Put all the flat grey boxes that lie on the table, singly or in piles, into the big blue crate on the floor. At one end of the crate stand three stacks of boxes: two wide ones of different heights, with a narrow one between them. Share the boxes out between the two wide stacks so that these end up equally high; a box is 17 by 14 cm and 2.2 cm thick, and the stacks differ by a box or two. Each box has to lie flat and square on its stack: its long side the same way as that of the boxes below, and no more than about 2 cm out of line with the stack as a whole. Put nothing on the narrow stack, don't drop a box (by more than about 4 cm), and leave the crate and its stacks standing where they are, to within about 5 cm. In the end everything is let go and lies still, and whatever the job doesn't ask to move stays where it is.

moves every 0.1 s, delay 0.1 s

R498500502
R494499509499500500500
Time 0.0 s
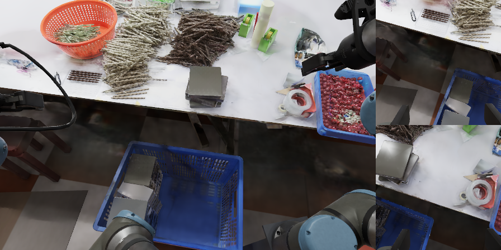C559 R585606358493589545598499518087 L405603324489586549598502519087

R487498520497501500500
R480496532496502501500
R473498541494503501500
R467502550493503501500
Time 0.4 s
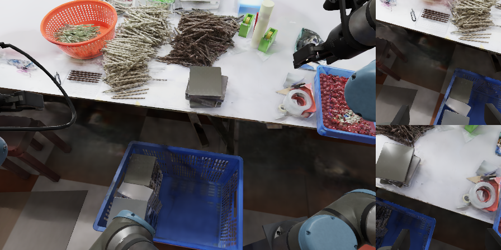C559 R580606366493590542599500517087 L405603324489586549598502519087

R461508560492503500500
R456516567492503500500
R451524573491503500500
R448535576490504500500
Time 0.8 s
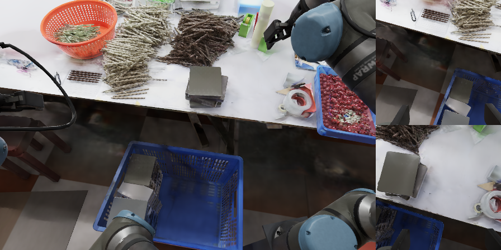C559 R565610387494594533599502512087 L405603324489586549598502519087

R447545578490504500500
R447556576490505500500
R448565574490505500500
R450574570490505499500
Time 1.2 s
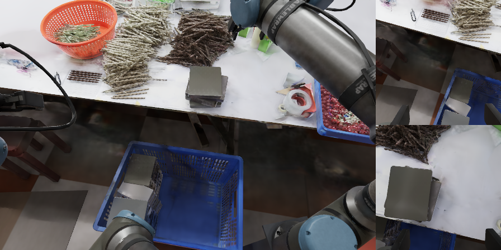C559 R546627415496598521600503506087 L405603324489586549598502519087

R454580564490505499500
R458583556491505499500
R463582547492504499500
R468579539493504499500
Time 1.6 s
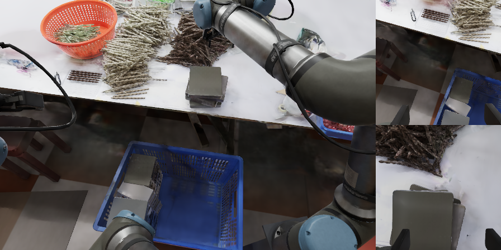C559 R530655437498600509600502500087 L405603324489586549598502519087

R474572531494503499500
R480561523495503500500
R485547515496502500500
R491529509
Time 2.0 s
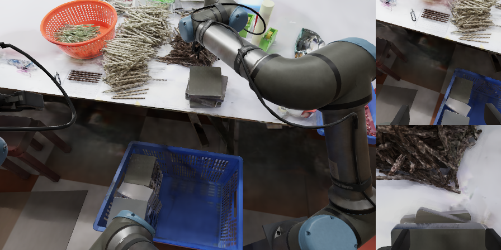C559 R521680447500600501600500496087 L405603324489586549598502519087

R496513505
R498503502
hold
hold
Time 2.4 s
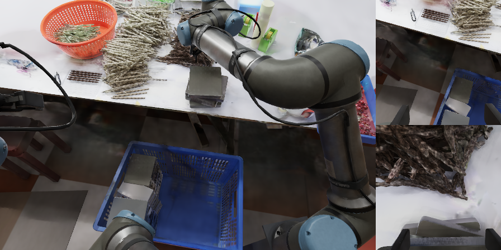C559 R520685449500600500600500495087 L405603324489586549598502519087

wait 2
R499506500
R499512499
R499516499
R500517498
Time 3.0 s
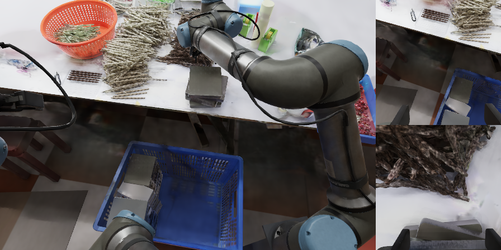C559 R519688449500600500600500495087 L405603324489586549598502519087

R500513494
R501509489500501500500
R502503485500504500500
R503498485500506500500
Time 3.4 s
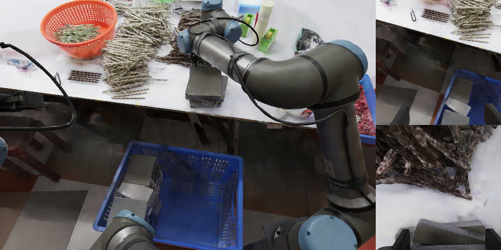C559 R520693447500600500600500494087 L405603324489586549598502519087

R503498484500506500500
R503498484500506500500
R502499485500506500500
R502498486500506500500
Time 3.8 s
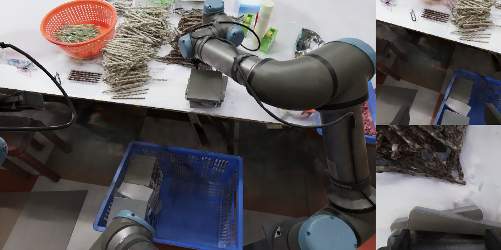C559 R521692441500600499599500486087 L405603324489586549598502519087

R501498490501504500500
R501498491501504500500
R501499491501504500500
R502499490500504500500
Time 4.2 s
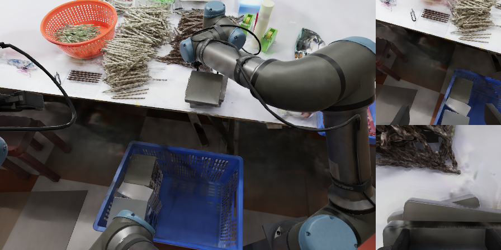C559 R522692437500600500598500480087 L405603324489586549598502519087

R502494497
R502489504
R501485505
R502485503
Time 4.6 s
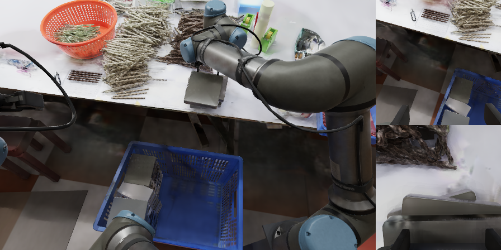C559 R522690436500600500598500478087 L405603324489586549598502519087

R501484500
R501482501
R501487501
R501493501
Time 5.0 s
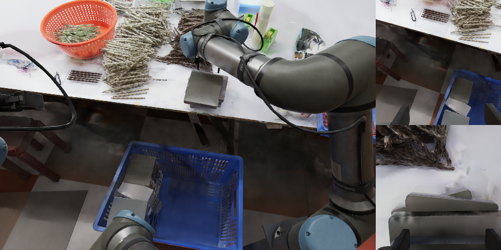C559 R522686436500600500598499478087 L405603324489586549598502519087

R501497501
R501498500
R501498500
R501498500
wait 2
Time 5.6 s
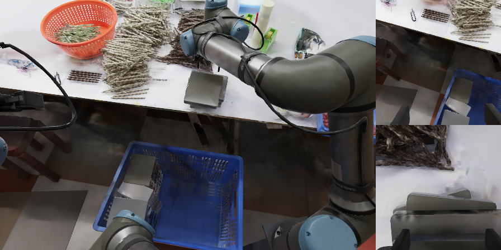C559 R522684436500600500598500478087 L405603324489586549598502519087

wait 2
R501494492
R505478469500499500500
R512461439500497500500
R519452415500495500500
R525456407500495500500
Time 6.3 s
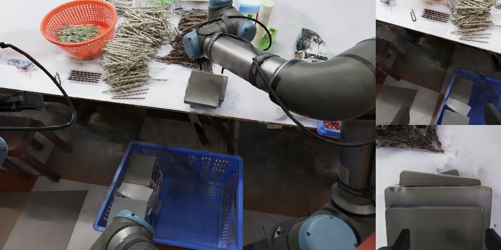C559 R526675423500600500598500480087 L405603324489586549598502519087

R525468415500496500500
R518482441
R508493472
R501498494
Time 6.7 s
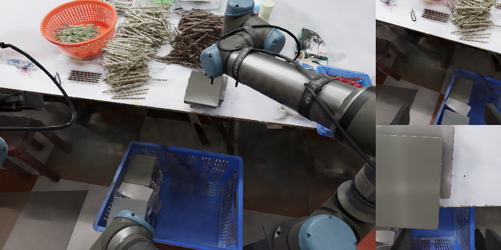C559 R534665396500600500599500484087 L405603324489586549598502519087

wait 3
R500502499
R504507497500499497500
R509515493500499492500
R516522490500499487500
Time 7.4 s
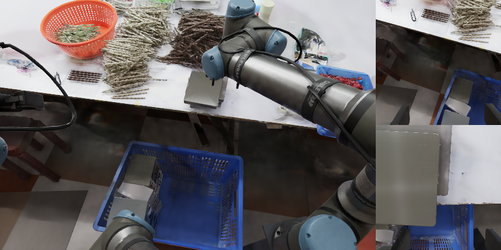C559 R535665395502600500599498484087 L405603324489586549598502519087

R522528487500500483500
R528531485500499480500
R533531483501498477500
R537530483503497474500
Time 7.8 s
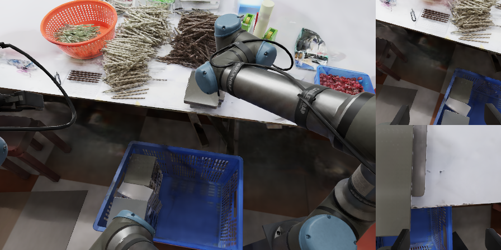C559 R543675390523597501596477485087 L405603324489586549598502519087

R540526485505495471500
R541521487507493469500
R541515490508490468500
R538509494510487468500
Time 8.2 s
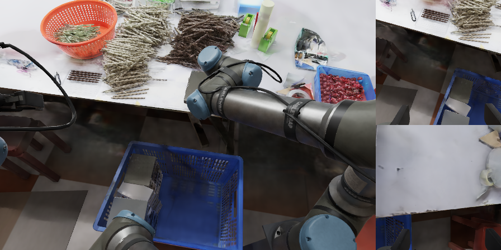C559 R558684385556582510583445488087 L405603324489586549598502519087

R532502500511483468500
R524495504513480468500
R515490508514477470500
R504487511514474472500
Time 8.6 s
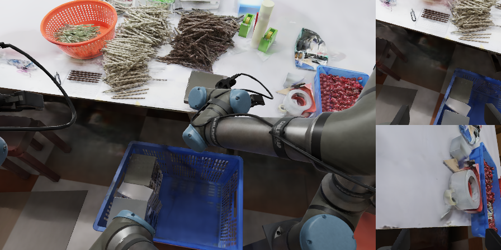C559 R569684386578551536557418493087 L405603324489586549598502519087

R493486513514471474500
R480487513513469476500
R470489510512467479500
R461492506510465481500
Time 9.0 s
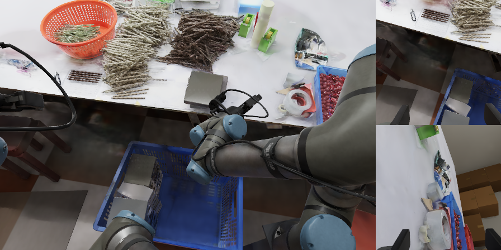C559 R566679390569517570531405492087 L405603324489586549598502519087

R455497501509464483500
R451502496507464485500
R449507490504466488500
R450511485502467489500
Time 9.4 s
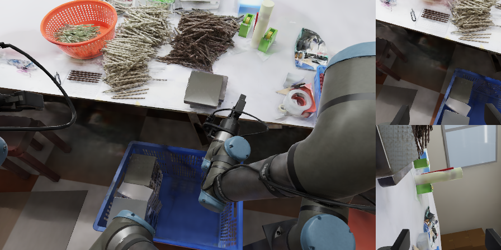C559 R549678390533497594514401492087 L405603324489586549598502519087

R453515481500470491500
R458517478499472492500
R463517476498475494500
R470516477497479494500
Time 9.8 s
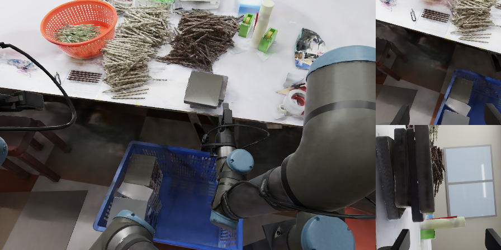C559 R533683383496495600506400495087 L405603324489586549598502519087

R477514480498483495500
R484511485498488497500
R491507490499492498500
R496504495499497499500
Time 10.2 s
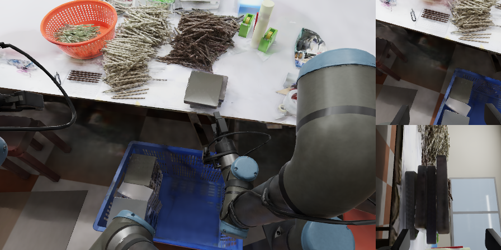C559 R525687376475498597501400498087 L405603324489586549598502519087

R499502498
hold
hold
hold
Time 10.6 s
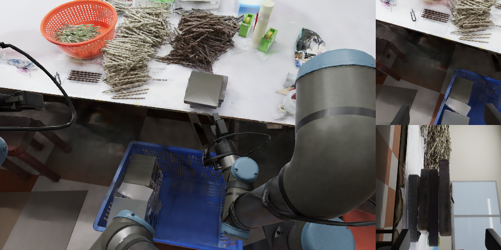C559 R525688376474499597500400499087 L405603324489586549598502519087

R498500506500501500460
R496499512500502500460
R496499516500503500460
R497500516500503500474
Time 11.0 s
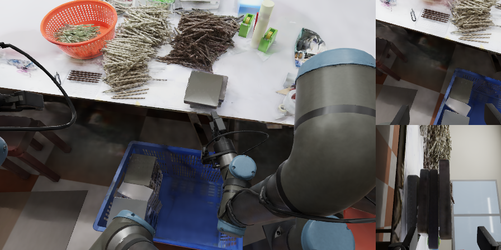C559 R523688378475499597500400499064 L405603324489586549598502519087

R497500515500503500489
R496500516500503500500
R496499516500503500500
R497500516500504500500
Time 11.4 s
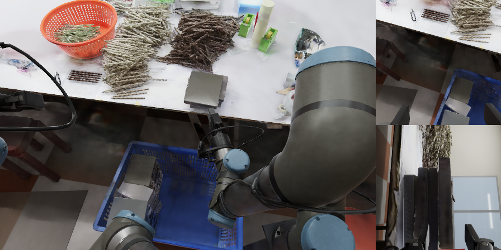C559 R522688384479499598500400499045 L405603324489586549598502519087

R497499516500504500500
R497500515500503500500
R498500510
R498500509500502500500
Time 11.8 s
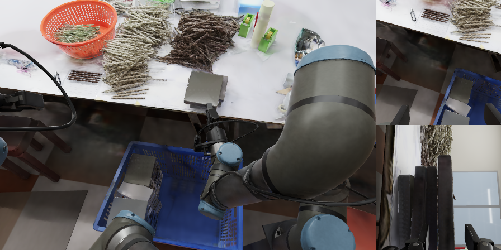C559 R520687389483498598500400498045 L405603324489586549598502519087

R498500510
R499500511500503500500
R499500510
R498500509
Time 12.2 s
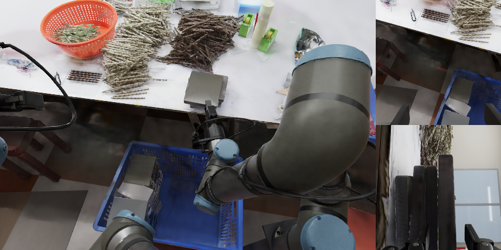C559 R519687392485498599500400498045 L405603324489586549598502519087

R499500507
R500500503500501500460
R501499501500501500460
R501498501500500500460
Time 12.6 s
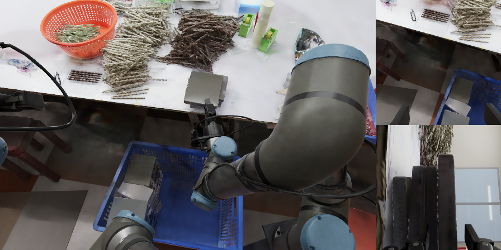C559 R519687394486498599500400498037 L405603324489586549598502519087

R500498500500500500470
R500498500500500500477
R501499500500500500478
R500492499500500500478
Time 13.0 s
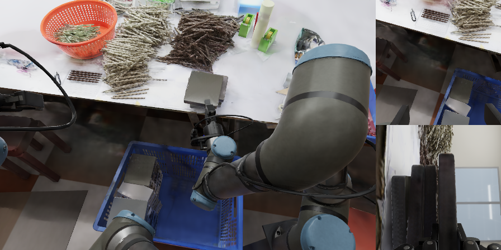C559 R519687394486499599500400499022 L405603324489586549598502519087

R500487498
R501483496
R499483496
R500484496
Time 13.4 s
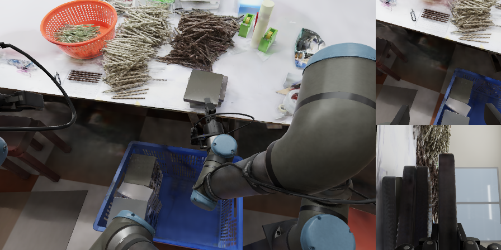C559 R519683394486499599500400499022 L405603324489586549598502519087

R501490498
R501496499
hold
hold
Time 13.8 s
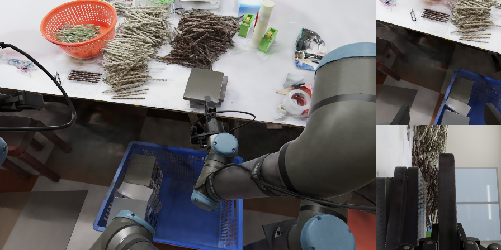C559 R519680393486499599500400499022 L405603324489586549598502519087

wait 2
R493499496500496500490
R477497484500486500490
R459496466500475500490
R450495451500468500490
R454496447500469500490
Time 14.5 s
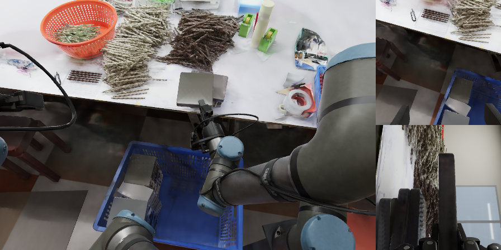C559 R510679385466499594500400499022 L405603324489586549598502519087

R469496459500477501490
R486498479500489501490
R496499494
hold
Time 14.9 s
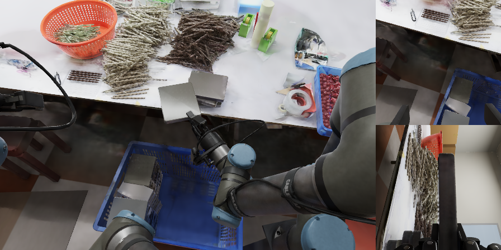C559 R500678372444499583501400499022 L405603324489586549598502519087

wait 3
R495502499500499500490
R484507497500496499490
R467515493500491499490
R450524489500486498490
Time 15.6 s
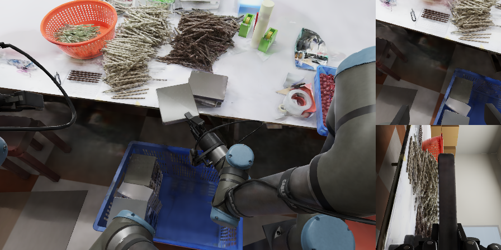C559 R496679371442499581500400499022 L405603324489586549598502519087

R437534483499482498490
R429543477499478497490
R426553470499475498490
R427563462499473498490
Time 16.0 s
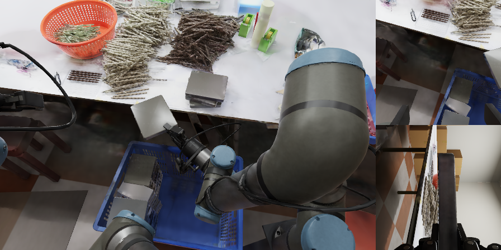C559 R474692364424501565498400500022 L405603324489586549598502519087

R432572455499472498490
R441579449499471497490
R451584443498470497490
R465586440498471497490
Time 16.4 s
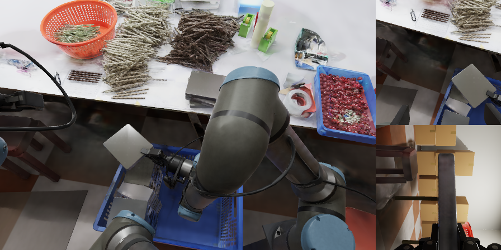C559 R450718347406505534495400500022 L405603324489586549598502519087

R478585439497472498490
R490581440498474499490
R500575443498476499490
R508567449498479499490
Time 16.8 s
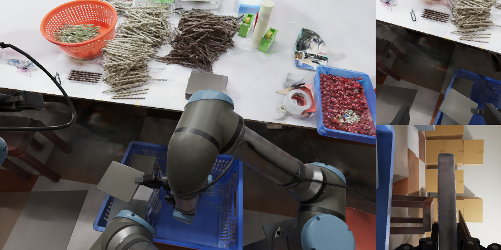C559 R442748325400507499493400501022 L405603324489586549598502519087

R512555457498482499490
R512542468498487499490
R508525481499492499490
R504511492500497500490
